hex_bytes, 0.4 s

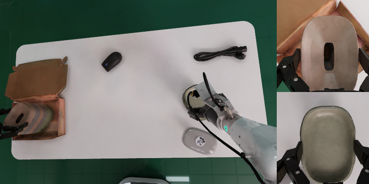R 122 787 68, -18 93 32, 88 0 48, 87. L -623 739 8, 26 90 36, 81 0 -58, 96. Camera 894, -15 98 14, 99 16 0

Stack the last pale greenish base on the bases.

8117FC7F48058027F946080D7F58048058087FE31F
